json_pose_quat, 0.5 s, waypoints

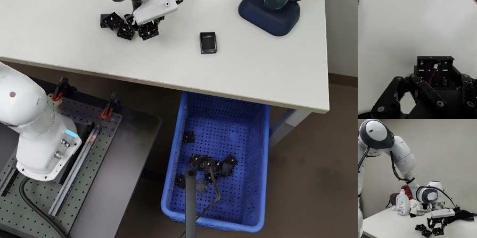R 450 -171 74, -1 0 -100, -70 71 0, 63. Camera -152 -481 831, 37 12 -92, 30 -95 0
{"arm": {"position": [0.450, -0.171, 0.074], "rotation": [0.004, 0.379, -0.925, 0.000], "gripper": 0.063}}

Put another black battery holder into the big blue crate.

{"arm": {"position": [0.404, -0.312, 0.080], "rotation": [0.004, 0.130, -0.991, -0.006], "gripper": 0.023}}
